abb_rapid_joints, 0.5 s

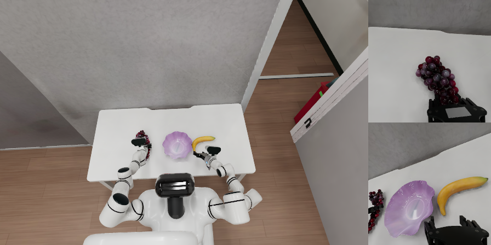R joints 12 107 -118 -76 37 27 25, 422 -140 84, 61 36 -70, 8 -91 -40, 63. L joints -48 -114 -38 -17 167 -14 -80, 525 252 17, 64 6 -76, 14 -99 3, 43. Camera -126 -43 1468, 50 0 -87, -2 -100 -1
T_ROB_R: MoveAbsJ [11.9,107.5,-117.8,-76.2,36.7,26.7,24.7], vmax, fine, tool0;
T_ROB_R: g_MoveTo 62.6;
T_ROB_L: MoveAbsJ [-48.4,-113.5,-37.6,-17.1,167.2,-13.6,-79.7], vmax, fine, tool0;
T_ROB_L: g_MoveTo 42.7;

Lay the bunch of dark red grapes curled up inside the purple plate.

T_ROB_L: MoveAbsJ [-43.9,-101.4,-36.7,-45.5,165.6,-29.4,-78.7], vmax, fine, tool0;
T_ROB_L: g_MoveTo 0.3;
